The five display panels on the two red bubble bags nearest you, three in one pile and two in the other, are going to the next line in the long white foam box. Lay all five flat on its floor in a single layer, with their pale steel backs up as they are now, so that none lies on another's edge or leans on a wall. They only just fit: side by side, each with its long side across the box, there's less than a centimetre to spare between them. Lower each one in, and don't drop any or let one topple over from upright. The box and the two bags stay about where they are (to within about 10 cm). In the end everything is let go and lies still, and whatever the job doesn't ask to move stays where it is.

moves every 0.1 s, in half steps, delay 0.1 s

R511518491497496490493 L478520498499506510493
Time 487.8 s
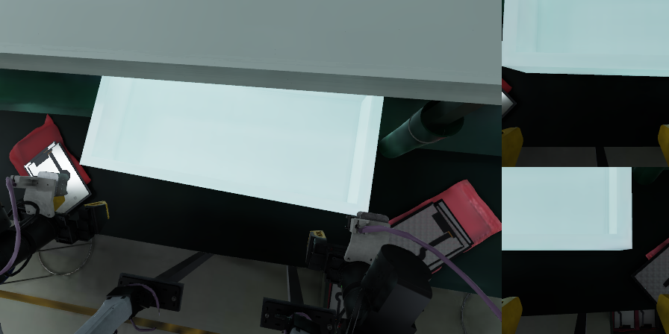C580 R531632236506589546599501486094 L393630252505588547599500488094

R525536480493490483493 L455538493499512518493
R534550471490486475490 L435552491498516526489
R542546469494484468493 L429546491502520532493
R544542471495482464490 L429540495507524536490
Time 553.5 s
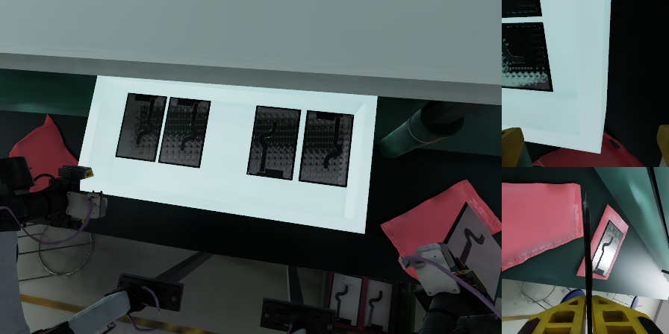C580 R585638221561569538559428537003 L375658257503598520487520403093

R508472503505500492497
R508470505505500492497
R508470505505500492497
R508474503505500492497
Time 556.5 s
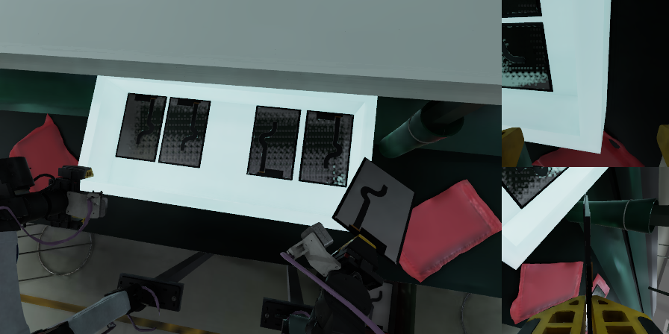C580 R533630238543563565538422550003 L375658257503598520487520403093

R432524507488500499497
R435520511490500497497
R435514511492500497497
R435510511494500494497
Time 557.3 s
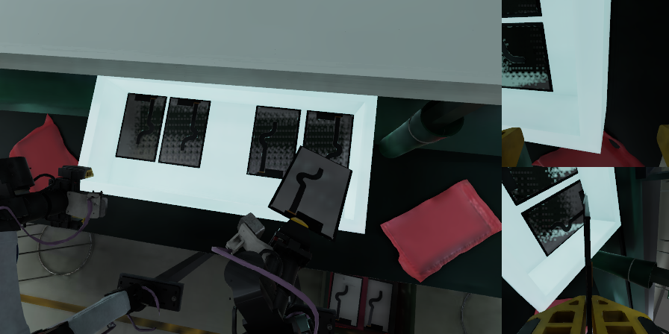C580 R504632245529565570530424558003 L375658257503598520487520403093

R437512515493498490497
R437512515495498488497
R437512515495498488497
R435512515495496488497
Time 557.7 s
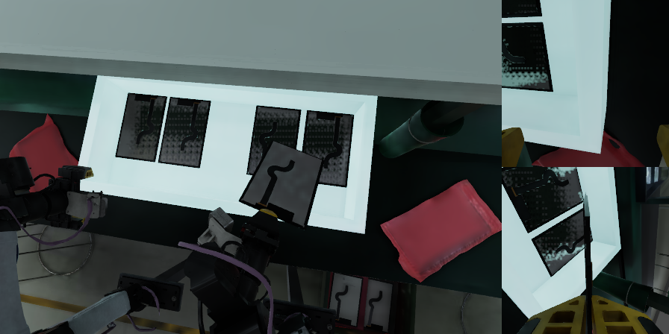C580 R490631249522566572526425561003 L375658257503598520487520403093

R435510517495496486497
R435510517497496486497
R433512517497494486497
R435514517497494486497
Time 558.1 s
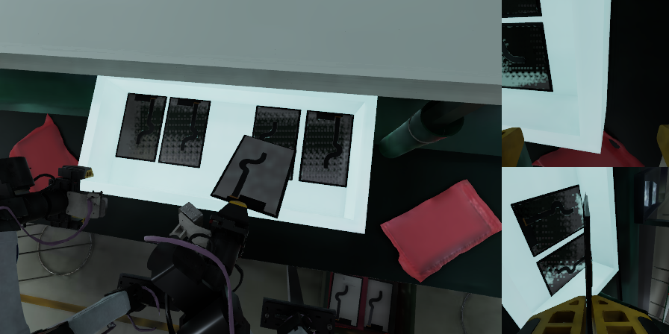C580 R476631253516566573521425563003 L375658257503598520487520403093

R433512521497494486497
R431512521499492486497
R430516523499492486497
R430520525499490486497
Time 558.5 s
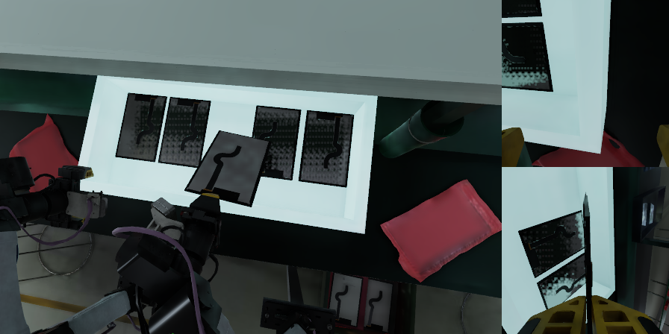C580 R463631257510566574516425564003 L375658257503598520487520403093

R437530537499490486497
R443542546499490486497
R462560553497494486497
R474572558497496488497
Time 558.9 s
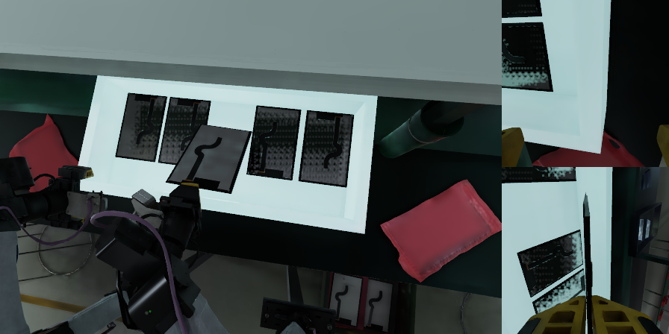C580 R452635263507565575510424565003 L375658257503598520487520403093

R491578563497498490497
R505586566497502490497
R511596565497502488497
R509602564495500488497
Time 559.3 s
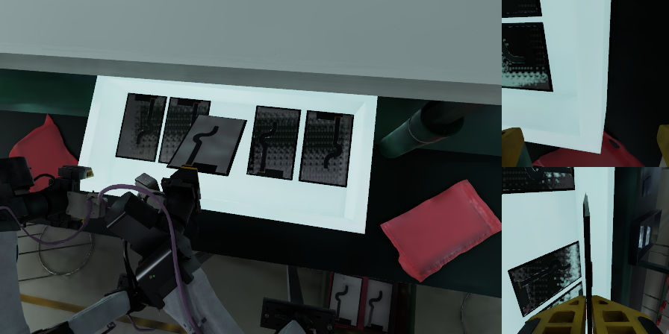C580 R452643273507564576511424564003 L375658257503598520487520403093

R506598558495498488497
R504586550495500490497
R503574542495500492497
R502558526495500492497
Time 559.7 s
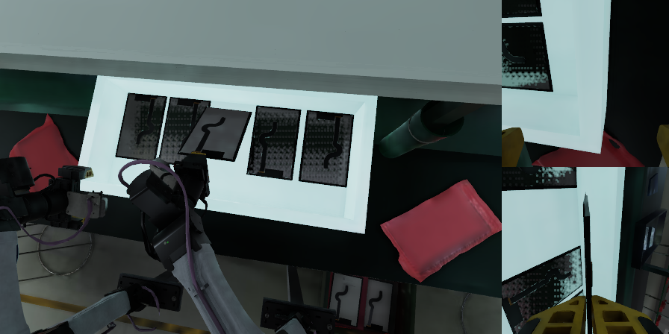C580 R453652281507565576509424564003 L375658257503598520487520403093

R505556518495500490497
R507558516493500490497
R509562515493502490497
R511566513491502489497
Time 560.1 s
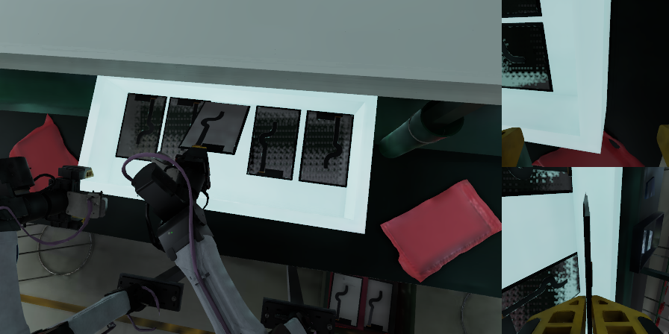C580 R452654286505563577510423563003 L375658257503598520487520403093

R511564509491502489497
R509560507491502489497
R509558507491502491497
R509560507491502491497
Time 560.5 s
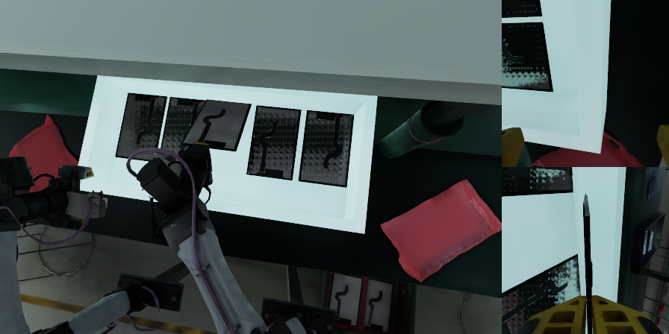C580 R452657288506563577509423563003 L375658257503598520487520403093

R510556505491502491497
R510552499491502489497
R510550495489502489497
R510548495489502489497
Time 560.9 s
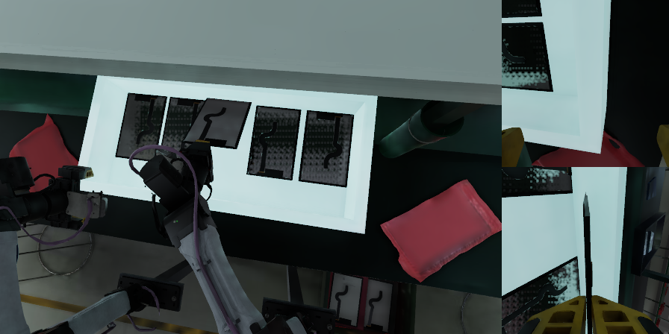C580 R452658289505563577510422562003 L375658257503598520487520403093

R510548495489502489497
R510548495489502489497
R510542493491504491497
R512530493493504492497
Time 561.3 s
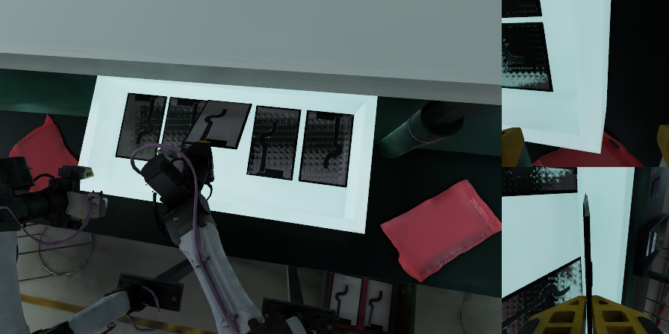C580 R452662289507565576508424565003 L375658257503598520487520403093

R510514493498504494497
R508500497
R506498498
R504498498
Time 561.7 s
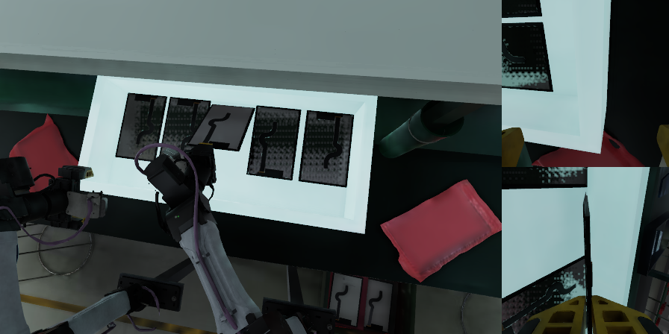C580 R453664288509566575507425566003 L375658257503598520487520403093

hold
hold
hold
hold
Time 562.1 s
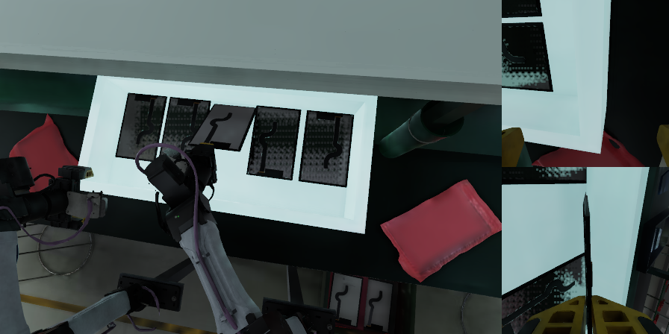C580 R454664288510566575507425566003 L375658257503598520487520403093

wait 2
R494498500500494502497
R490500503500488500497
R488500505500488502497
R486496507502488502497
R487492509502490504497
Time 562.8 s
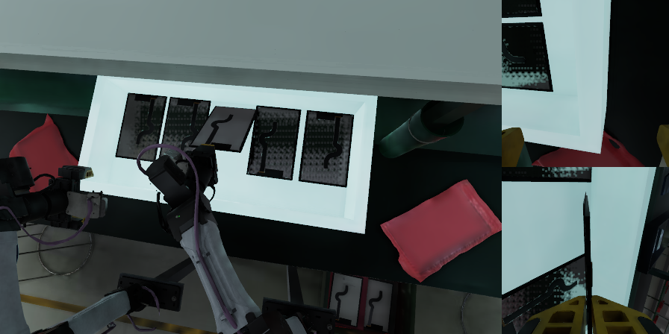C580 R454665288510567574504425566003 L375658257503598520487520403093

R489492509502492504497
R488492507502492504497
R488492507502494504497
R488492507502494506497
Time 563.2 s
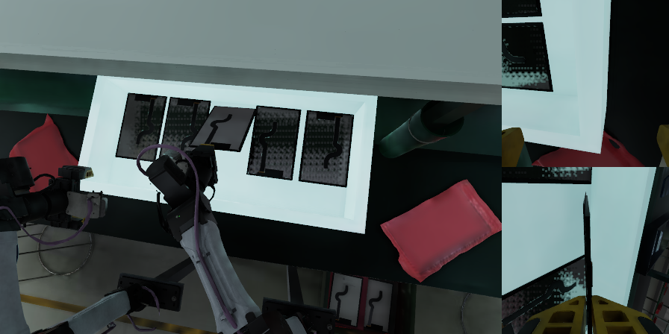C580 R454665288509566574504425566003 L375658257503598520487520403093

R490492507502494504497
R494492506
R498494504
R500494502
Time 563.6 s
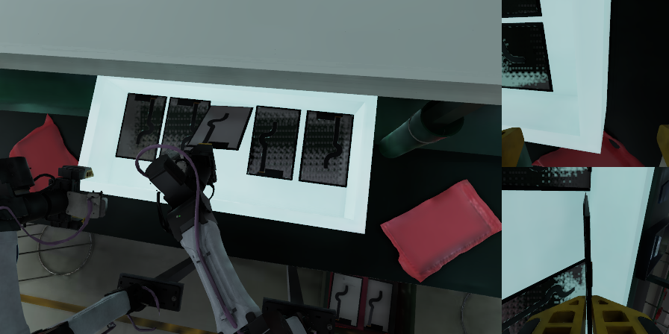C580 R452665289506566575503425566003 L375658257503598520487520403093

R500496502
R500496500
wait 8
R502498502
R504498506500502502497
R504502506
R505506508
R503512508
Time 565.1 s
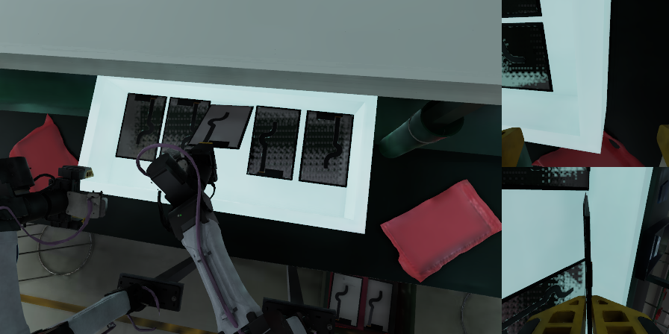C580 R453665289506566575503425566003 L375658257503598520487520403093

R500518506
R498520504
R500522502
R500522500
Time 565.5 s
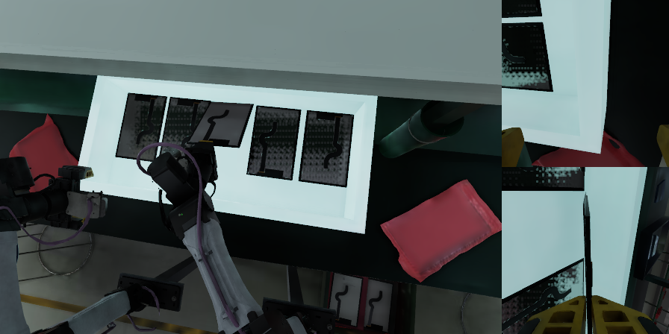C580 R453664290506565576504424565003 L375658257503598520487520403093

R500522500
R500522500
R500522500
R500522500
R500520500
R500516500
